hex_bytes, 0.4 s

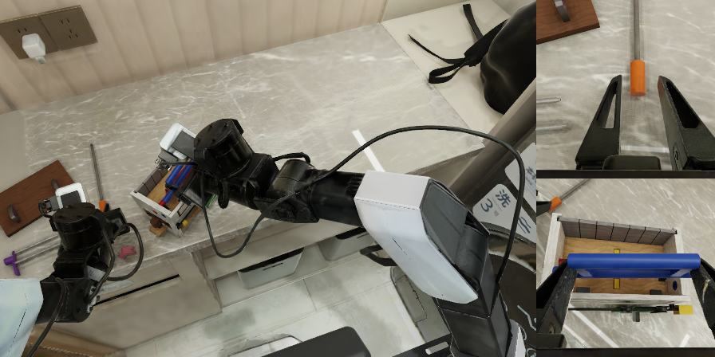R -142 509 335, -68 50 53, 50 -21 84, 87. L -340 636 309, -34 52 79, 92 0 39, 30. Camera 675, 0 85 52, 100 0 0

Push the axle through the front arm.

8008008008008008008B075E81C926800800800B55
